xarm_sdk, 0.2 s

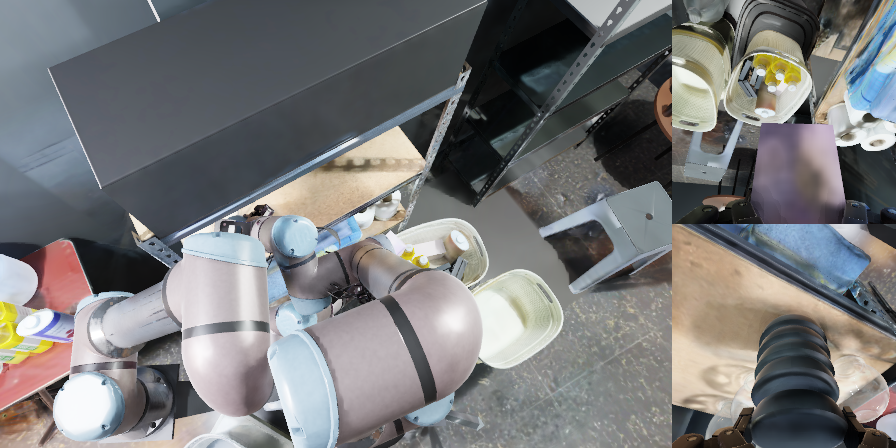R 374 76 106, 35 54 -77, -84 54 0, 72. L 294 -238 -22, 50 -58 -64, 75 66 0, 55. Camera 14 -145 1057, 36 -2 -93, -5 -100 0
right.set_servo_cartesian([374.2, 76.3, 106.0, 179.8, 39.8, -123.1])
right.set_gripper_position(694)
left.set_servo_cartesian([294.0, -238.2, -22.4, -179.9, 50.1, 131.2])
left.set_gripper_position(532)

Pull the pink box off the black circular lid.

right.set_servo_cartesian([373.3, 75.8, 101.0, 179.7, 39.8, -123.0])
right.set_gripper_position(308)
left.set_servo_cartesian([294.0, -238.2, -22.4, -179.8, 50.1, 131.3])
left.set_gripper_position(147)
